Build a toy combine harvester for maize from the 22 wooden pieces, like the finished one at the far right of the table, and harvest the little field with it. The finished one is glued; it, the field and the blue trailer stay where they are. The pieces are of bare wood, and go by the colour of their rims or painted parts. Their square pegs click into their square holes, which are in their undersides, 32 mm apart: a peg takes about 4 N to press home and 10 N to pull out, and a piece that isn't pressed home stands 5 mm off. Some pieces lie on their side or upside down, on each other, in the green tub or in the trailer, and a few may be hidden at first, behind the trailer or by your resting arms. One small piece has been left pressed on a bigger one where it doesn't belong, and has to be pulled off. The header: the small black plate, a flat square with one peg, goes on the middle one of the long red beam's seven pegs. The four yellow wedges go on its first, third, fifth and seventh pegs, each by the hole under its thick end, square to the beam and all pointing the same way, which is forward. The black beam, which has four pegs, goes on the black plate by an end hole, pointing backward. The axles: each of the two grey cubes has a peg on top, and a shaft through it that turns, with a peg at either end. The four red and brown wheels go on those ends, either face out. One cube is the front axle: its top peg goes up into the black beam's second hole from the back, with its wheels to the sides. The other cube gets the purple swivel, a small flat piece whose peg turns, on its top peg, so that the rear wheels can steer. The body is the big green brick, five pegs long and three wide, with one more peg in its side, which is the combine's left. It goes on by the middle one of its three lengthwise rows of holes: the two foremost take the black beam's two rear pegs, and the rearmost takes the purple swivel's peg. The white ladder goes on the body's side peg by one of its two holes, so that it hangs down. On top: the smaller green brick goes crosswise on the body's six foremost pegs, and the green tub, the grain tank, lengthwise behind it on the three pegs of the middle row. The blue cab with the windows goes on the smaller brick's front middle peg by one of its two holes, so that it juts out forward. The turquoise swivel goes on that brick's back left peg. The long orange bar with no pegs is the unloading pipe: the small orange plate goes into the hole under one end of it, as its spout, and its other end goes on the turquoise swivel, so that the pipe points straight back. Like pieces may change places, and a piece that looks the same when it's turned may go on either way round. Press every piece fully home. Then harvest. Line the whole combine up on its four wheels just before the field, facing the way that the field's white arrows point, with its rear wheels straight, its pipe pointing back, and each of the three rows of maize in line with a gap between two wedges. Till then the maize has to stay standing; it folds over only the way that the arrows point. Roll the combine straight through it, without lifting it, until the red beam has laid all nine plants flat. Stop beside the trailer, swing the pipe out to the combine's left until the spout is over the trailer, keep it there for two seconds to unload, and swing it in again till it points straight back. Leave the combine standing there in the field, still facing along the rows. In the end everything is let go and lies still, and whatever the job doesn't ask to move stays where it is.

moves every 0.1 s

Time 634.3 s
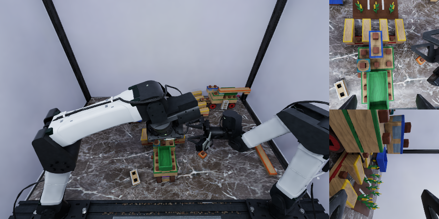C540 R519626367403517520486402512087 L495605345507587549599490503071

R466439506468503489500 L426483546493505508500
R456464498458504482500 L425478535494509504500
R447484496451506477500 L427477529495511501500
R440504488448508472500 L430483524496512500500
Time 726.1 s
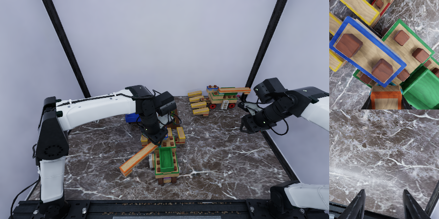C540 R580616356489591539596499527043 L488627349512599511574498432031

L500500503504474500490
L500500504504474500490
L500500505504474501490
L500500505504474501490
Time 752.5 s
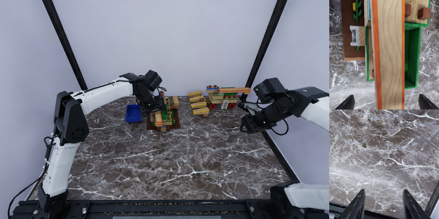C540 R580616356489591539596499527043 L487627394528591532594468508077

L503507505
L502506504
L502506503
L502507502
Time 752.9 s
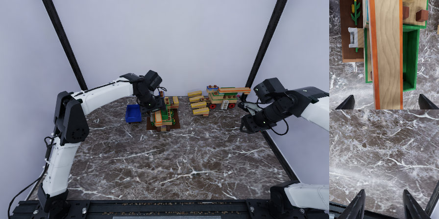C540 R580616356489591539596499527043 L487627395528590533594467508077

L501506502
L501506501
L500503500
hold
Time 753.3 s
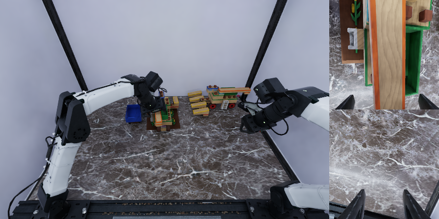C540 R580616356489591539596499527043 L487629396528590533594468509077

hold
hold
L497500500500502501472
L494499500501504502472
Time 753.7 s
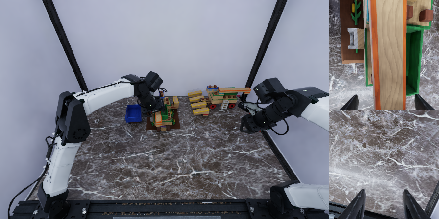C540 R580616356489591539596499527043 L487629396528590532594468509067

L489499500503508503481
L485497501504511504500
L479491503507515505500
L474487502507519507500
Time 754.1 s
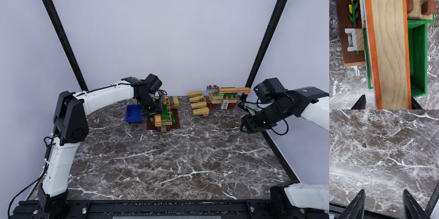C540 R580616356489591539596499527043 L486631395528590533596471499049

L467487502507521509500
L464487503507523511500
L465486504508524512500
L467486504508525512500
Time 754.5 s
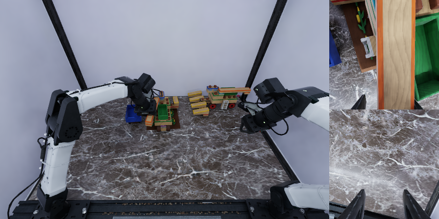C540 R580616356489591539596499527043 L478632397525591532596481479049

L469482505509525511500
L470478506510526510500
L471475507511526510500
L472475509511526510500
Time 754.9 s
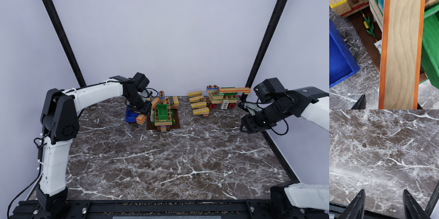C540 R580616356489591539596499527043 L471632400523592533590493458049

L473478510510526511500
L473481511510527511500
L474482512510526511500
L475483514510526511500
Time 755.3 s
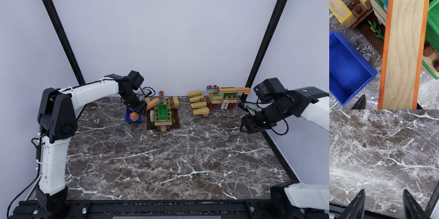C540 R580616356489591539596499527043 L465632404521592534580504441049

L477483515509526511500
L479484517509526511500
L480484519509526511500
L482487522509525511500
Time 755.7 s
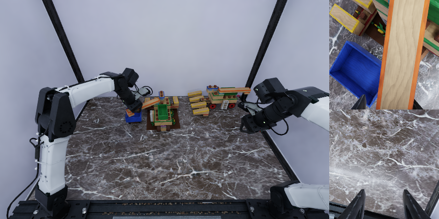C540 R580616356489591539596499527043 L458630409519591537562518424049

L487491516506519508500
L489494514504518508500
L490494513503516507500
L491492515504515507500
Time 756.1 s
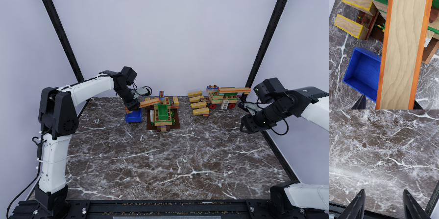C540 R580616356489591539596499527043 L456630413518591538548526416049

L491492511503511505500
L491493509502510504500
L492492508502510504500
L492492510502510504500
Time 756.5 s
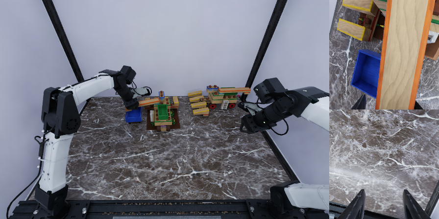C540 R580616356489591539596499527043 L455630416517591539539530413049

L493492509502508503500
L493493508502508503500
L493493507501508503500
L494492506501506502500
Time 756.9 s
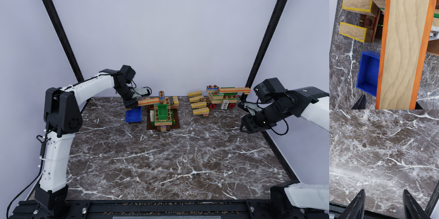C540 R580616356489591539596499527043 L454630418517591539532532411049

L494492505501504501500
L494492502
L495492502
L495491502
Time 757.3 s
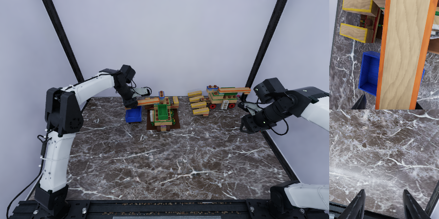C540 R580616356489591539596499527043 L454630419517591539530533410049

L495492501
L496492501
L498494501
L501495500
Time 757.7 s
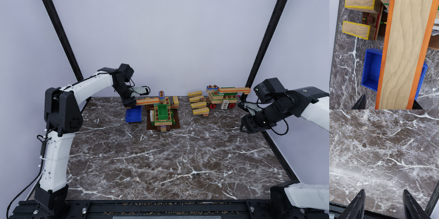C540 R580616356489591539596499527043 L452629419516591539530533411049

L502497499
L503499499
L502500499
L502500499
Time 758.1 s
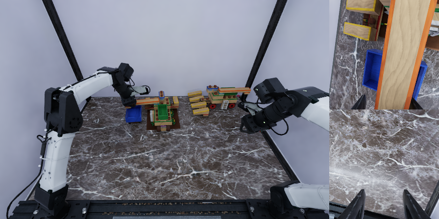C540 R580616356489591539596499527043 L452628419517590539529533410049

hold
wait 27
L500500496500498499500
L500500493499496498500
L501499486498493496500
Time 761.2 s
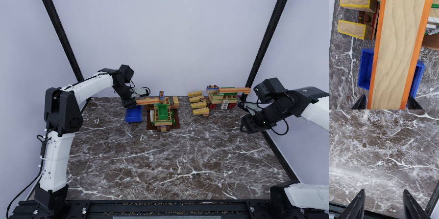C540 R580616356489591539596500527043 L452632418516592536530530410049

L503491483499489494500
L508484476500485491500
L513480472501482488500
L518480469500480487500
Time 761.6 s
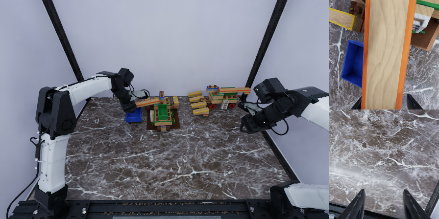C540 R580616356489591539596500527043 L452632409516593534542525413049

L519482470499478486500
L521484473498477486500
L522487473497476486500
L522487477496475486500
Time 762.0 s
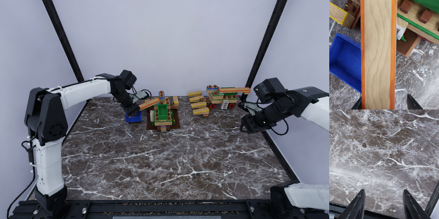C540 R580616356489591539596500527043 L458630400519592534560516422049

L521487481496474486500
L520488485496474486500
L519489486495474486500
L521491486494474487500
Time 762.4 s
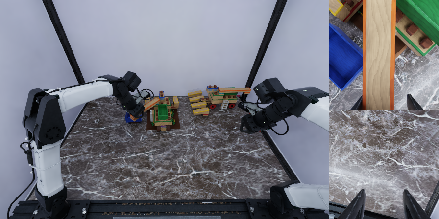C540 R580616356489591539596500527043 L464629395522592533577504437049

L522492487494474487500
L523493487494474487500
L524493489494474487500
L524494491494474487500
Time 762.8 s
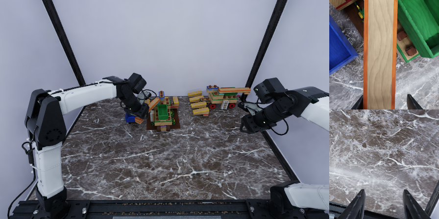C540 R580616356489591539596500527043 L470629390524592531589492455049

L525495493494474487500
L527495496494475488500
L529496498493475488500
L523497502495481491500
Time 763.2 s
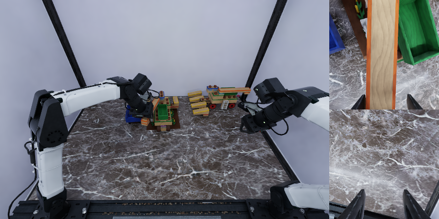C540 R580616356489591539596500527043 L477627388527591532595480476049

L520501501494483493500
L517504500494485494500
L518503500494485494500
L515503498496489496500
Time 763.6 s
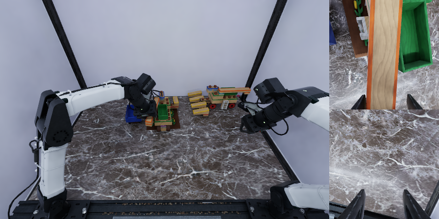C540 R580616356489591539596500527043 L481627388528591531596473490049

L513502499496491496500
L512502499496491497500
L513502501496491497500
L513503500497492498500
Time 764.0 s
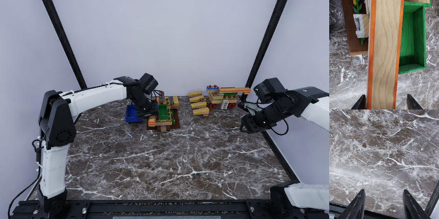C540 R580616356489591539596500527043 L483627388529590531595470499049

L512503499497493498500
L511503499497493498500
L509502500497495499500
L507503500498496499500
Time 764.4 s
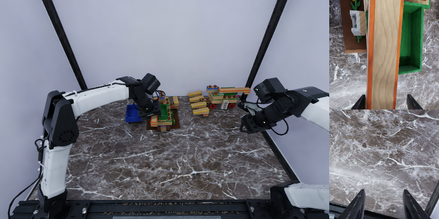C540 R580616356489591539596500527043 L486627388530590531595468504049

L505503499
L504503499
L504503499
L504503499
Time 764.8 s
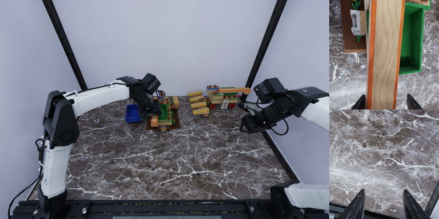C540 R580616356489591539596500527043 L486627388530590531594467506049

L504503499
L503502499
hold
hold
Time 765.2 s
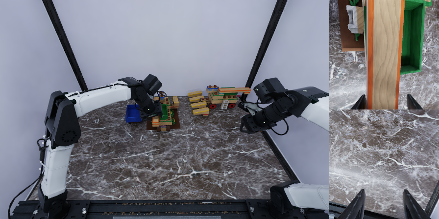C540 R580616356489591539596500527043 L487628388529591530594467506049

hold
hold
hold
hold
L500500501500500500518
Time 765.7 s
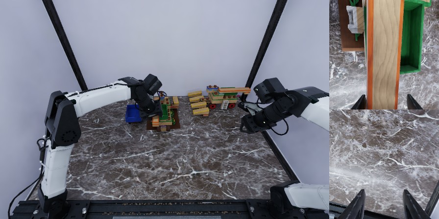C540 R580616356489591539596500527043 L487628388529591530594467506051

L500500501500500500518
L500500501500500500512
hold
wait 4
L495486495
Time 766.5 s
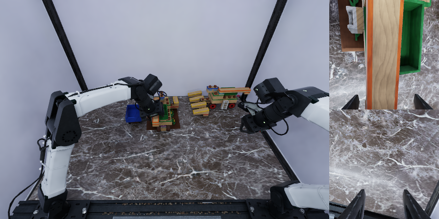C540 R580616356489591539596500527043 L487628388529591530594468506066

L490473491
L487455487
L485440485
L487437487
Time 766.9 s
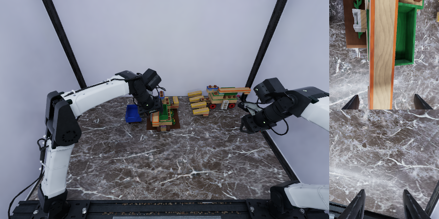C540 R580616356489591539596500527043 L486620386529591529595468506066

L488443488
L488463489
L490481489
L491496491498501502500
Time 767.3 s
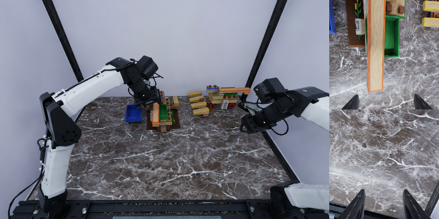C540 R580616356489591539596500527043 L484608385530590531594467506066

L493498493
L496496495
L496496496
L496496497
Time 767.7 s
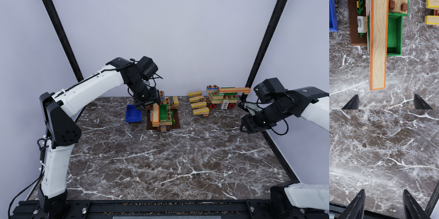C540 R580616356489591539596500527043 L483609384529591530594468506066

L497496497
L497495498
L498494498
L499495500
